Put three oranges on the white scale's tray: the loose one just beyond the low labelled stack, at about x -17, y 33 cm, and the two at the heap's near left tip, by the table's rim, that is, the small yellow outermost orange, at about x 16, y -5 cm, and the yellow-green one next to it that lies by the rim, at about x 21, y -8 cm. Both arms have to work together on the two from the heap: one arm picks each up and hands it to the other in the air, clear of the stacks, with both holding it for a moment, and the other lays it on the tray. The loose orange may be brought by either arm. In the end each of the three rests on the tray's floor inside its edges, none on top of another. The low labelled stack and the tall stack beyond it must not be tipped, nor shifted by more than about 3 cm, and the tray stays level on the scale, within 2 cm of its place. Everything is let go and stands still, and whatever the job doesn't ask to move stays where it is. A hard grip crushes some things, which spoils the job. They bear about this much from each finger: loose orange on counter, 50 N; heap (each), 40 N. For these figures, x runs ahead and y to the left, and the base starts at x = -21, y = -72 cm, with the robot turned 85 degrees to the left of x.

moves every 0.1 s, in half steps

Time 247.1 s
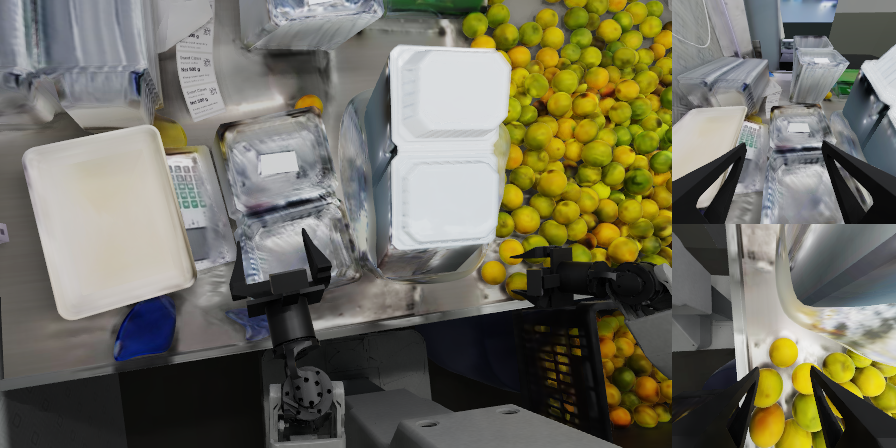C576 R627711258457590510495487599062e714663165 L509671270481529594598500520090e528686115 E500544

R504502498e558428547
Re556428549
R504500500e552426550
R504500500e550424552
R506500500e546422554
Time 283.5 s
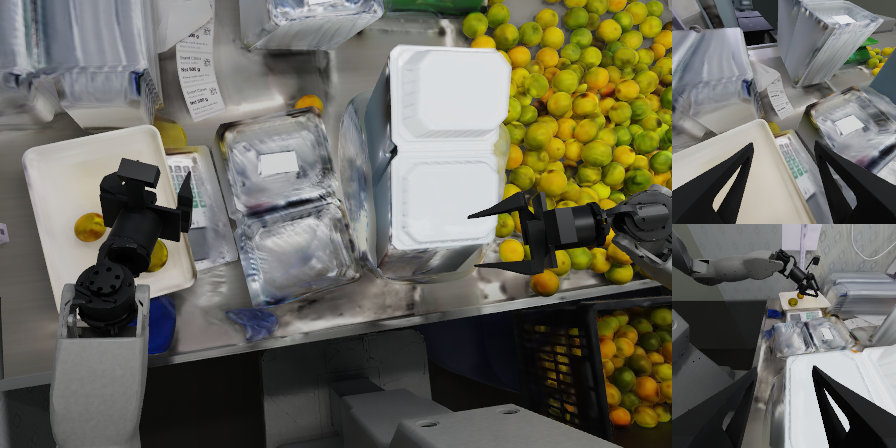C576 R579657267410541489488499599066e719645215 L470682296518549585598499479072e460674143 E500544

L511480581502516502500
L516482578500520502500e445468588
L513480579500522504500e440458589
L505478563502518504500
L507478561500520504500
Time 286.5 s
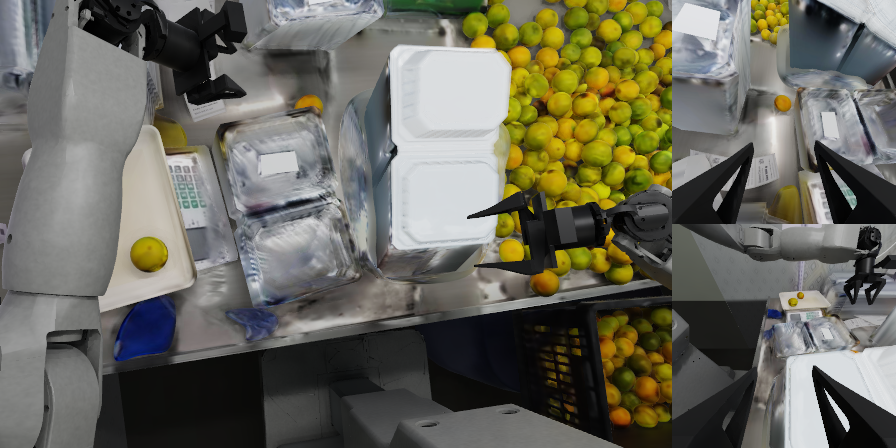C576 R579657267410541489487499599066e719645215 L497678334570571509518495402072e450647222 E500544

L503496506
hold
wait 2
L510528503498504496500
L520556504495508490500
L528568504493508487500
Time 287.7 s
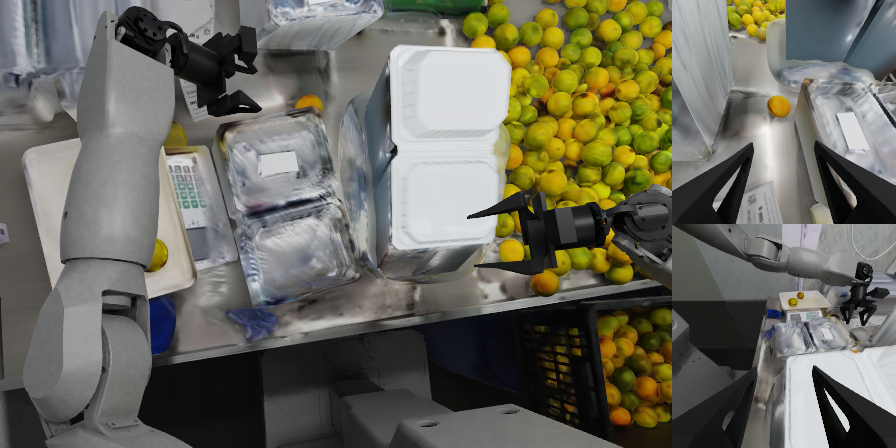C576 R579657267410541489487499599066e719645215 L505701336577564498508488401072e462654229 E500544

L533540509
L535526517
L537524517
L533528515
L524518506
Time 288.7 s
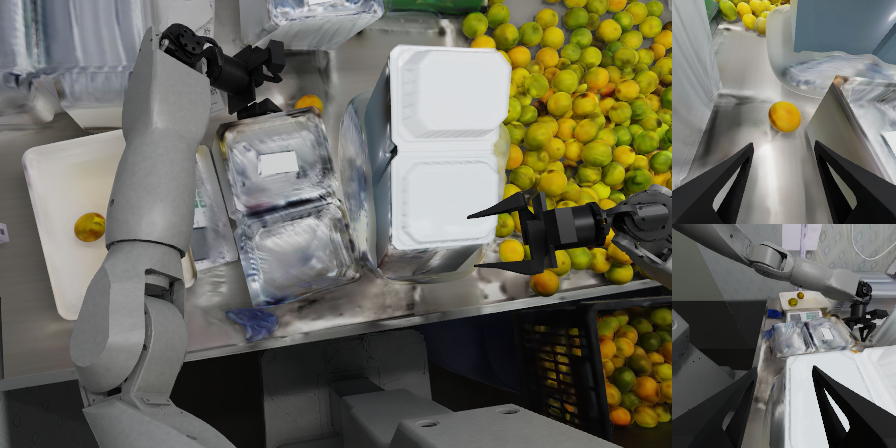C576 R579657267410541489487499599066e719645215 L517712339578562498508488401072e471658234 E500544

L514512505e503494508
L511504507
L507502511
L507502509
L508500505
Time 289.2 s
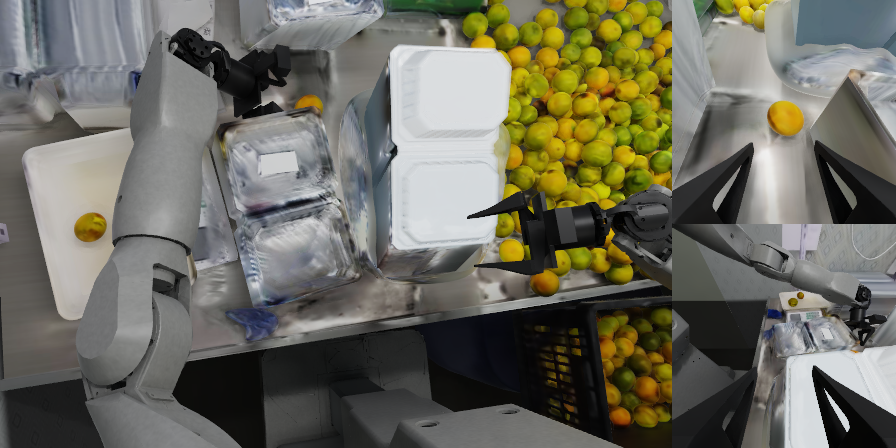C576 R579657267410541489487499599066e719645215 L519715339578563498507487401072e472658235 E500544

L506496504
L502496504
L502498502
L502496504
L502498502
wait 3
L522510502
L544522504
L556528503
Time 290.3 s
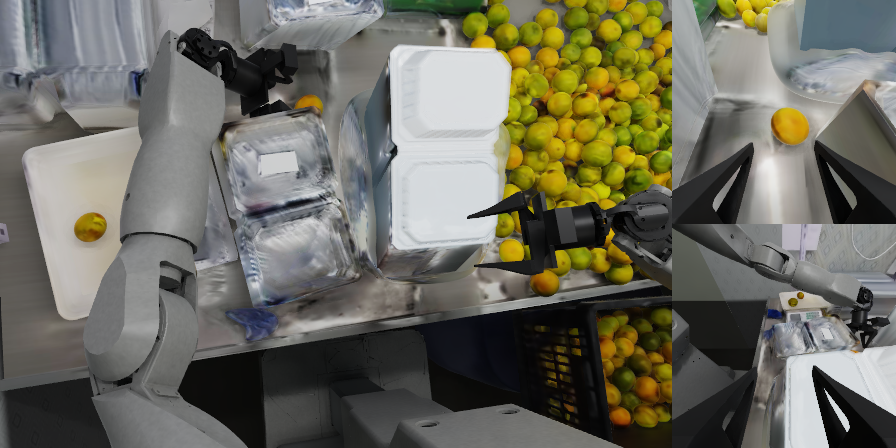C576 R579657267410541489487499599066e719645215 L522716341578562499508489401072e474658236 E500544

L554532499
L541528495
L527524494
L513518493498500500495
L501514494498500502495
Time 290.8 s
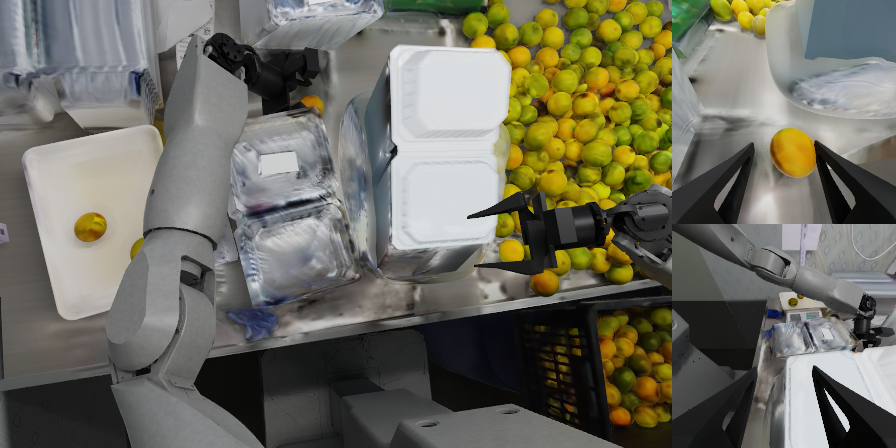C576 R579657267410541489487499599066e719645215 L531719342579561499507489401069e479660237 E500544

L497514494498498502492
L497512494498498502492
L496510496498500502492
L496510496498500502492
L494510498498498502492
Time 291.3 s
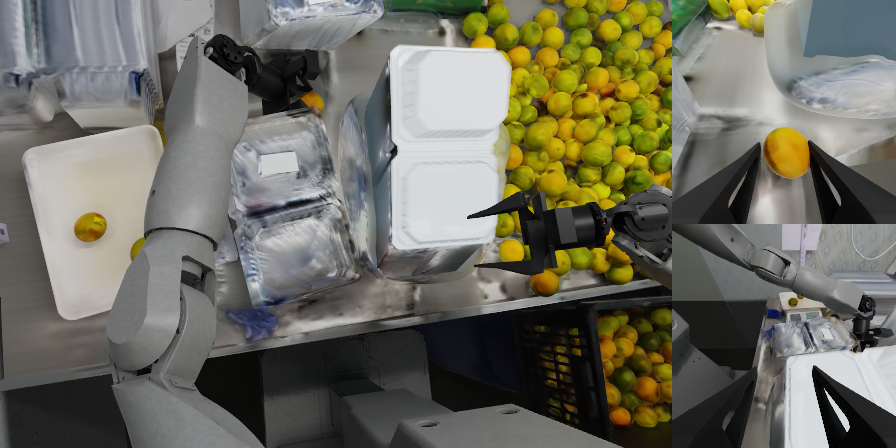C576 R579657267410541489487499599066e719645215 L531720342579562499507489401054e479660237 E500544

L496506500500498500492
L498504498500500500495
L498504498
hold
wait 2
L476486500500500500495
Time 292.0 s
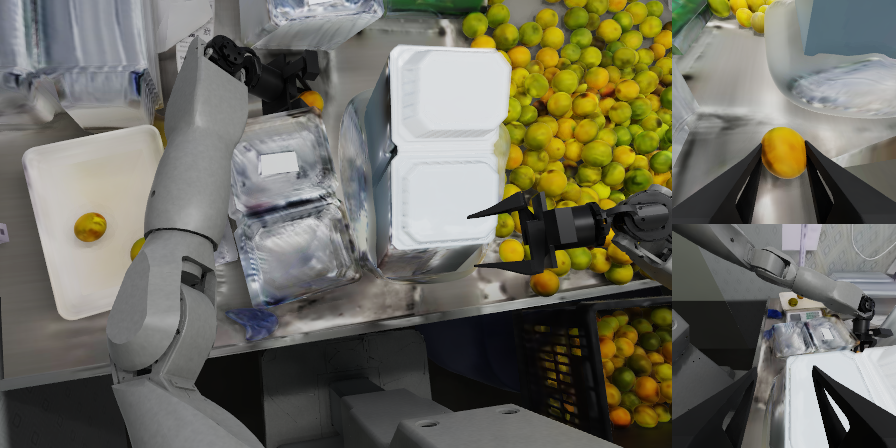C576 R579657267410541489487499599066e719645215 L531720341579562499507489401048e479660237 E500544

L454472500500500500495
L442454499500500500492
L426444498500500500495
L420428493500500500495
L425416490502500498506
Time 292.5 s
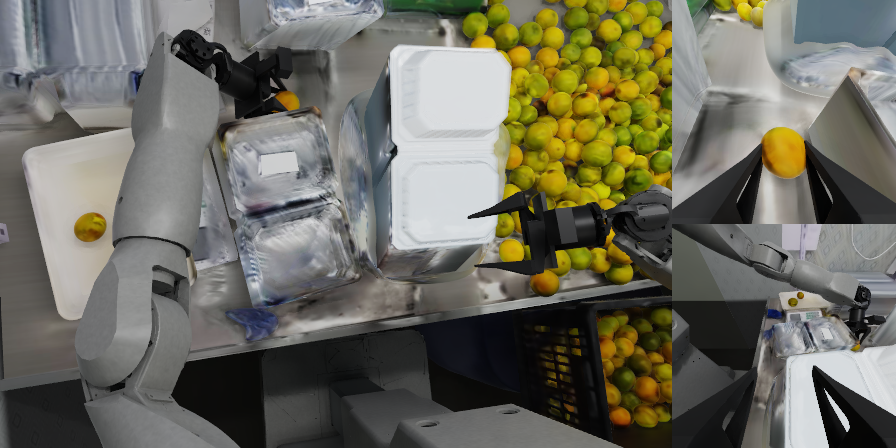C576 R579657267410541489488499599066e719645215 L519716339577563497507486401047e472658234 E500544

L429402488504498498500
L427398486504496500500
L431396480507490507500
L439392481511484509500
L446386477515478513500
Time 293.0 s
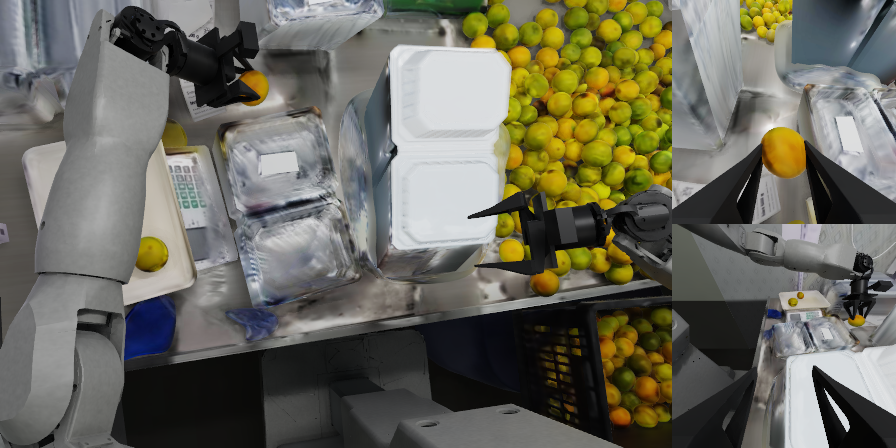C576 R579657267410541489488499599066e719645215 L502691336573567509518494402047e453650224 E500544

L448392474515476515500
L470430477509486511500
L491466487
L504490496
L516496495
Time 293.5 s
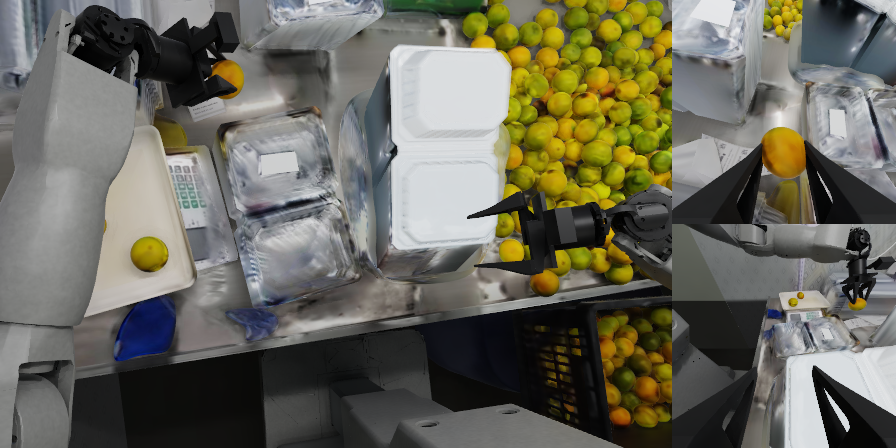C576 R579657267410541489487499599066e719645215 L493680333567572521529501404046e443644214 E500544

L516490497
L512486499
L510490501
L506494501
L502496498
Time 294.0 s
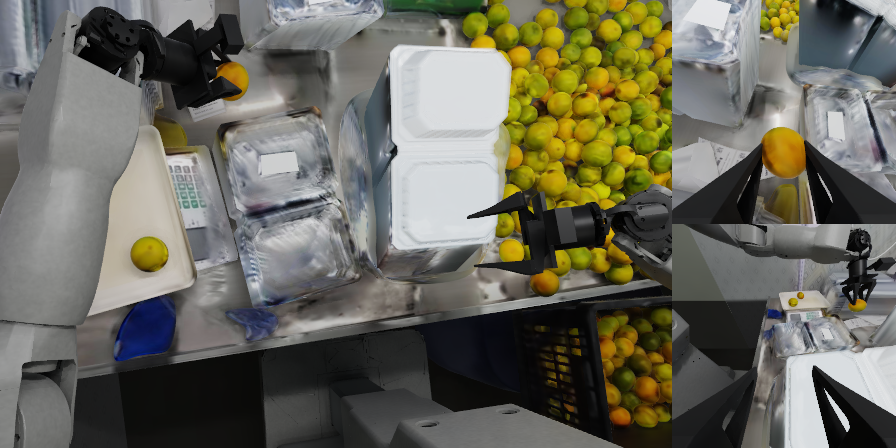C576 R579657267410541489487499599066e719645215 L495680333567571520528501404046e444645214 E500544

hold
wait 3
L500500500e500502500
Le502504498
L504502500500498498500e502508496
L506502502502496496500e502510494
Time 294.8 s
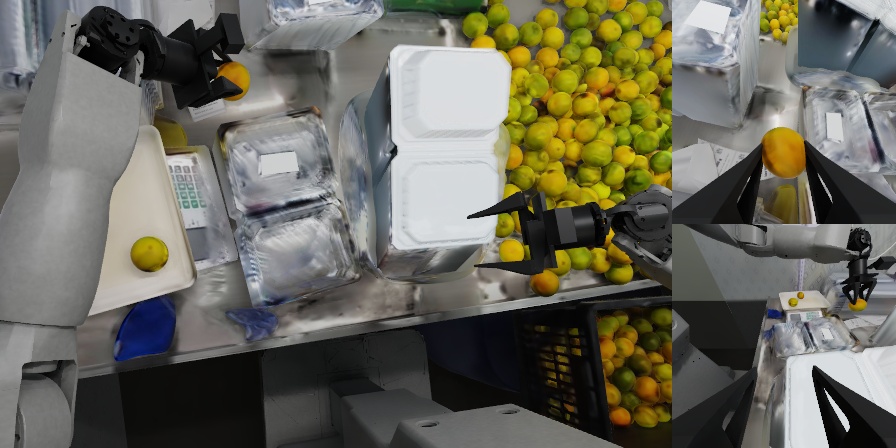C576 R579657267410541489487499599066e719645215 L495679333568570520528500404046e444645214 E500544

L510504501502496496500e505516490
L512508497500494496500e507520489
L512506497502494496500e507522487
L512508497502492494500e507524485
L510508497502490494500e509526483
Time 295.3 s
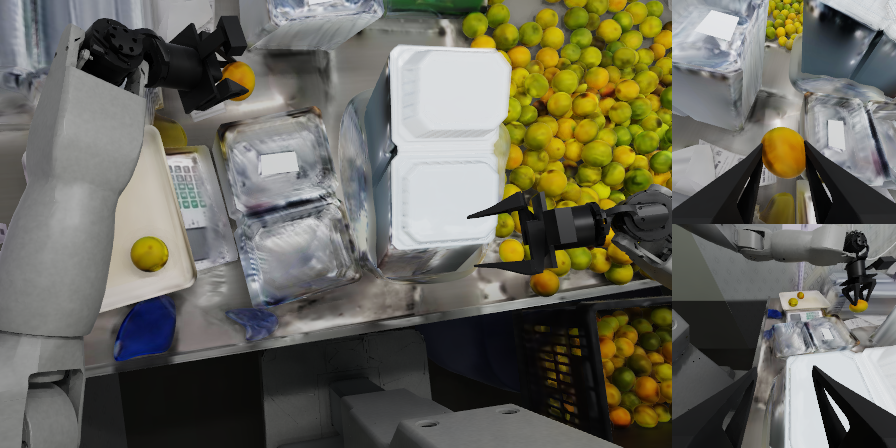C576 R579657267410541489487499599066e719645215 L497679333570567526534501406046e445649211 E500544

L508510497502490494500e510530481
L508510495502490494500e512532479
L507512493501488494500e512532475
L503514490501486494500e512534473
L499514490501486494500e513534469
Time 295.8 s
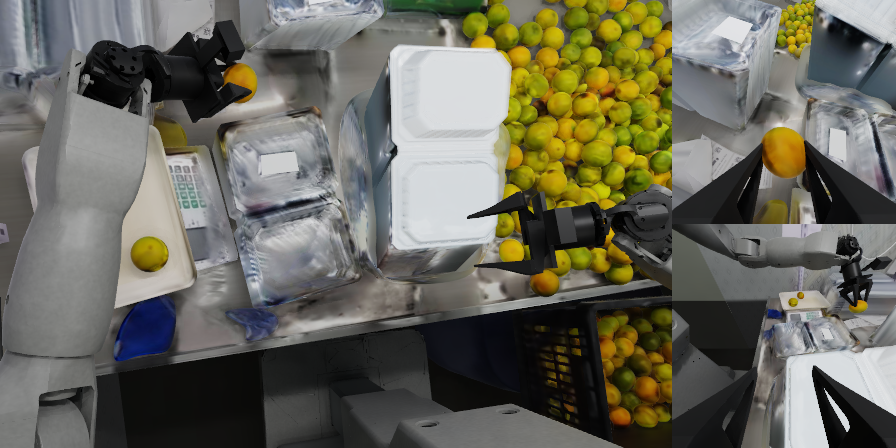C576 R579657267410541489487499599066e719645215 L498679332570563535544501410046e447656205 E500544

L495514490502484494500e513534467
L491514487502484494500e513534463
L487516485501484494500e513534461
L481518482499482494500e514534459
L477516482501480494500e514534457
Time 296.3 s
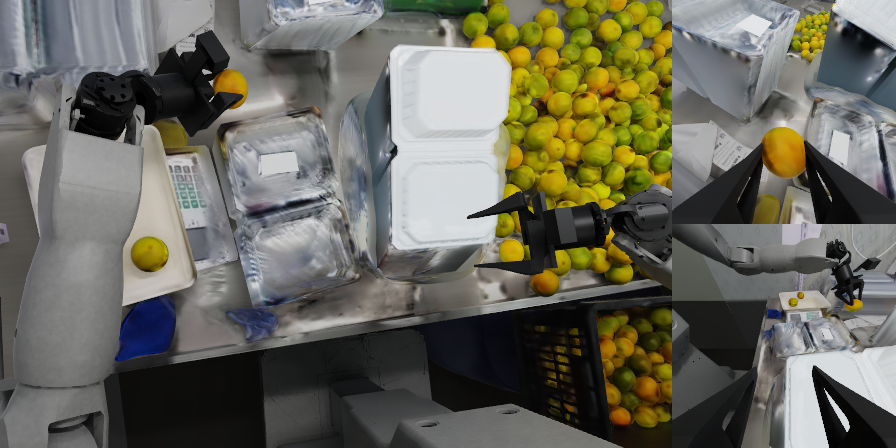C576 R579657267410541489487499599066e719645215 L493680330567558546557500418046e450663197 E500544

L472516480500480496500e514532453
L468520475498480496500e514530453
L464520473498480496500e514530451
L460520473498478498500e514528449
L456520470498478500500e512524449
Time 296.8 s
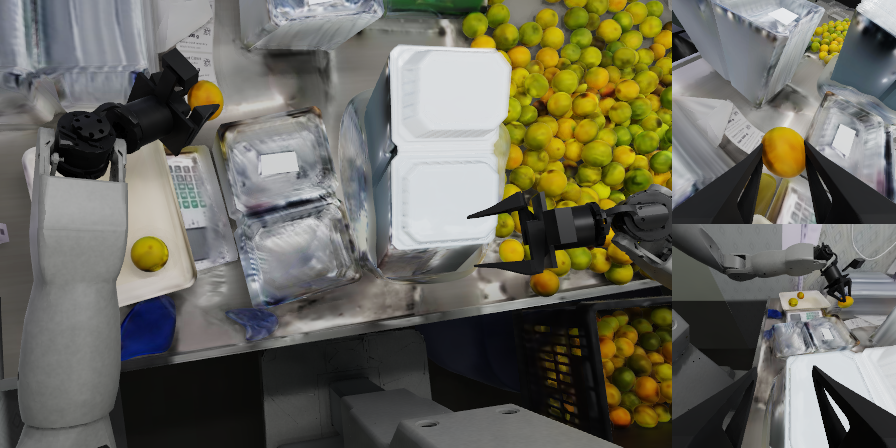C576 R579657267410541489487499599066e719645215 L484682325560556557570498428046e452669187 E500544

L455520466498480500500e513522447
L451518464498480500500e513520447
L449518464498478500500e513520447
L449518462498478500500e513518447
L451520460498480502500e512514449
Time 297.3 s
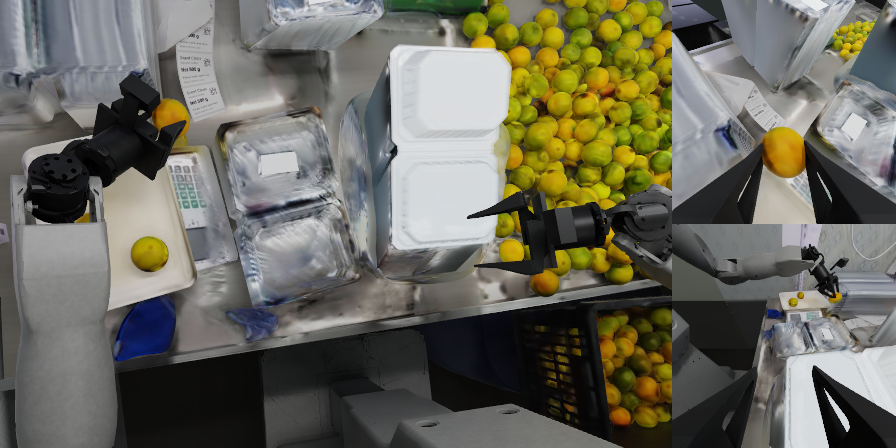C576 R579657267410541489487499599066e719645215 L470684317547557568583498444046e455674174 E500544

L449520460496480502500e512512451
L451516460496482502500e510510455
L451514462498482504500e510508457
L455514464498484504500e510506459
L459512464496486504500e509506463
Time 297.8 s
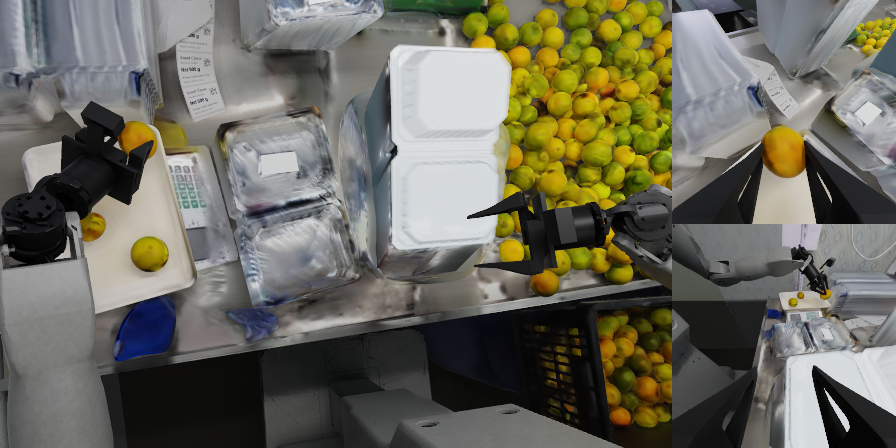C576 R579657267410541489487499599066e719645215 L458686308536559572590498457046e457676164 E500544

L463510467496486504500e509504467
L464506471498488504500e507504468
L470508473500490502500e506502472
L476508478500492502500e506502478
L483506483498494502500e505502484
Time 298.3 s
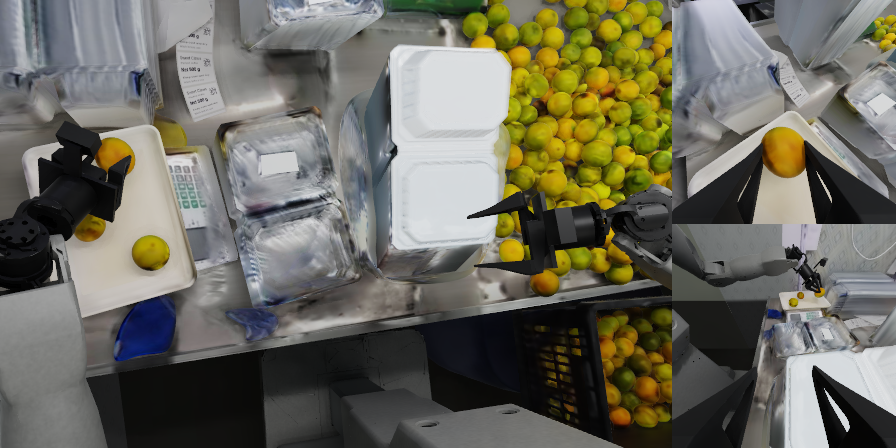C576 R579657267410541489487499599066e719645215 L451688302528561574594500465046e458676158 E500544

L491504491e503502492
L494500498e502502496
L494500499
L494500499
L494500499
L494500499
L494500499
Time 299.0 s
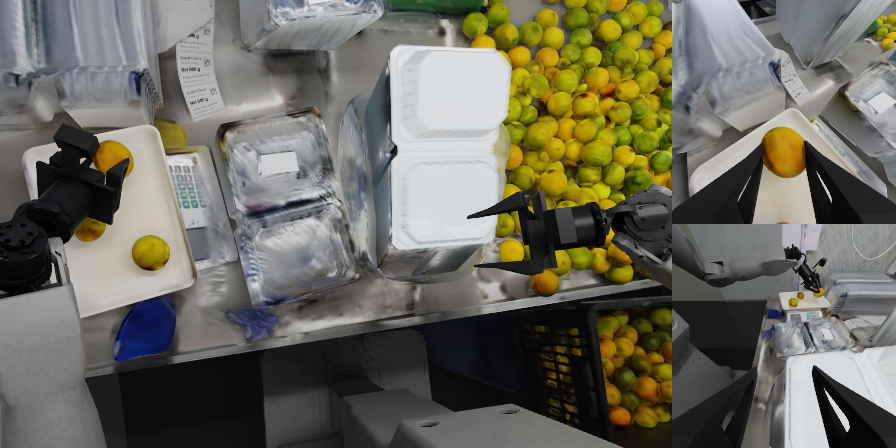C576 R579657267410541489487499599066e719645215 L450688302527562574594500466046e459676157 E500544

hold
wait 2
L498520500
L498536500
L500544498
L502530498
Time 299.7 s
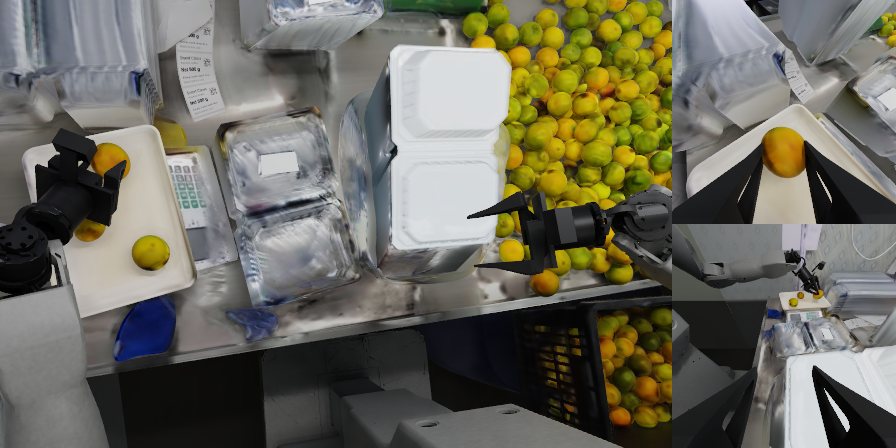C576 R579657267410541489487499599066e719645215 L448691302526561575594500466046e460677157 E500544

L502524500
L500520500
L500520500
L500520500
L502520500e495496494
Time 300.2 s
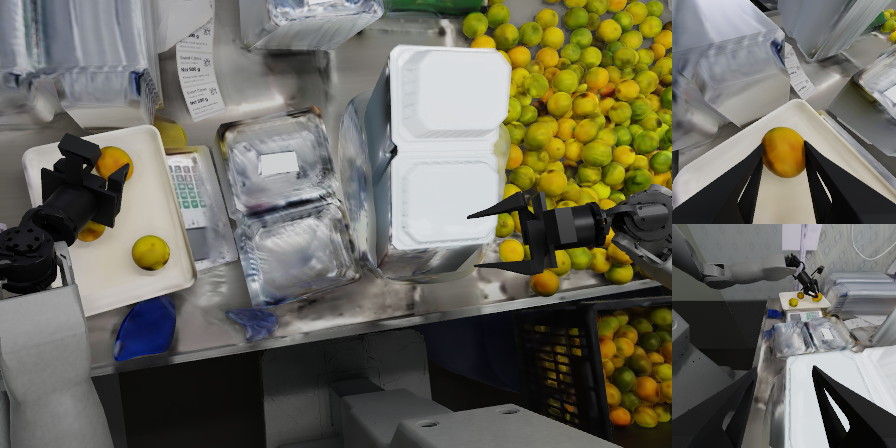C576 R579657267410541489487499599066e719645215 L449696302526561575594500466046e461678157 E500544

L502518500e495494494
L502518498500500500500
L500516498
L502514498
L502512498
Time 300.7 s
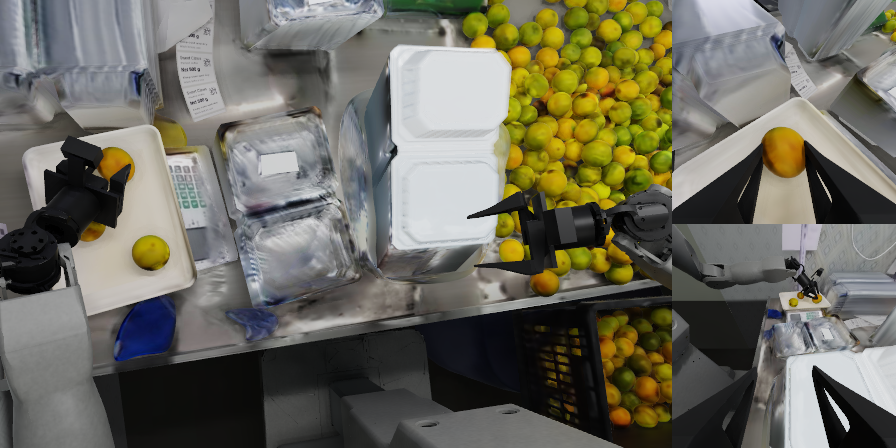C576 R579657267410541489487499599066e719645215 L449698302527560576594501466046e461678156 E500544

L502510498
L502510498
L502510498
L502508498
L502508498
L502508498
L500506498
L498504498
L500504498
L498504498
hold
L498504498
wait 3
L500502500500498500532
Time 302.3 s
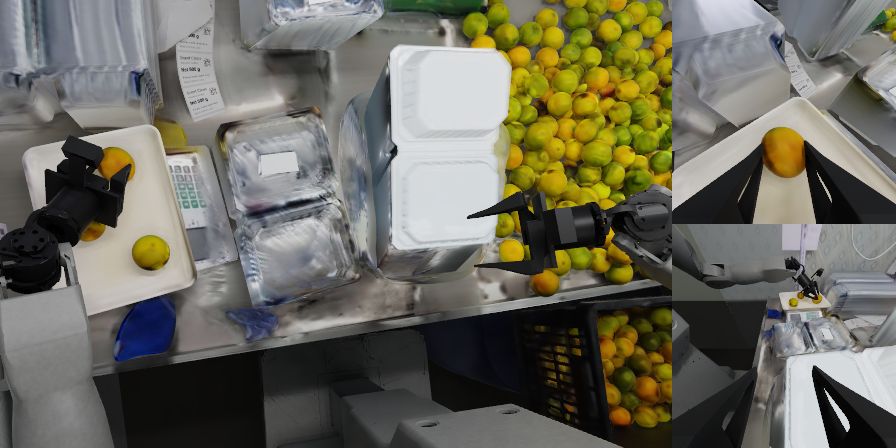C576 R579657267410541489487499599066e719645215 L449698302527560576594501466046e460678156 E500544

L500502500500498500532
L500498500502500500521
L503482506
L501480508
L501486506
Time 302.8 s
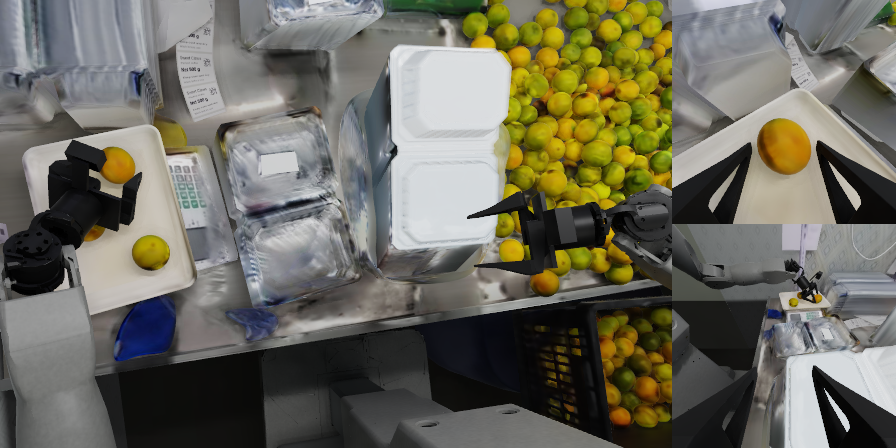C576 R579657267410541489487499599066e719645215 L449702301526562574594500467077e461678156 E500544

L502490504
L510452503510494497500
L520410506518486496500
L530386505525482492500
L536398503525484490500
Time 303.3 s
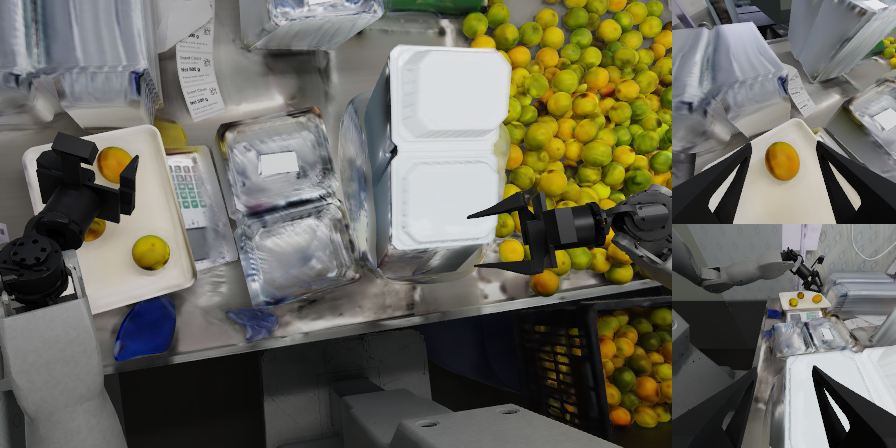C576 R579657267410541489487499599066e719645215 L451682303520550584597502476077e466682155 E500544

L524446500515490493500
L512486499e510506497
L498506498e494496498
L496500500
L496502500
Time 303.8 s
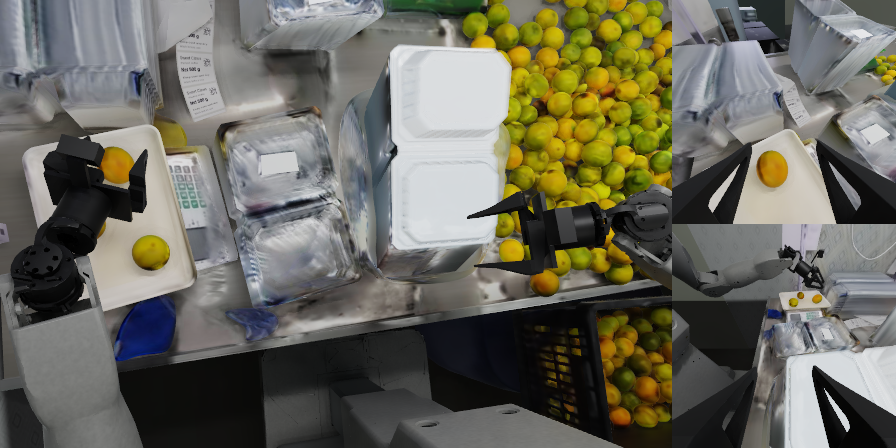C576 R579657267410541489487499599066e719645215 L455678303519545587598500479077e471684155 E500544

L498502498
hold
hold
hold
hold
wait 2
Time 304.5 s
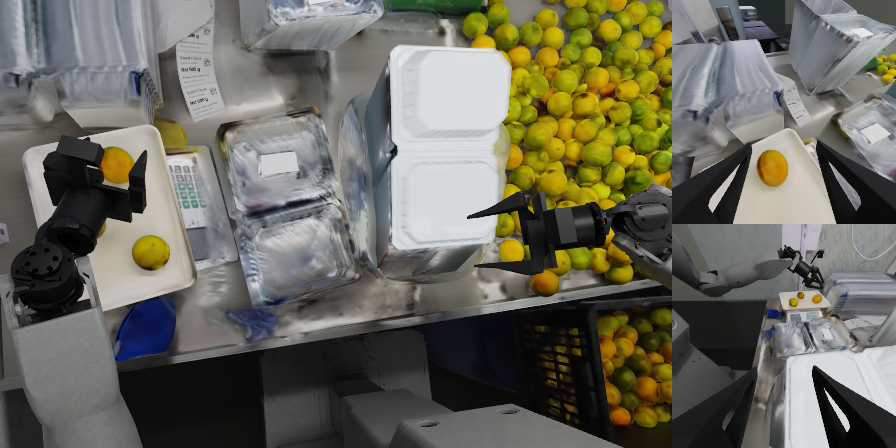C576 R579657267410541489487499599066e719645215 L454678303519546587598500479077e471684154 E500544

hold
hold
hold
hold
hold
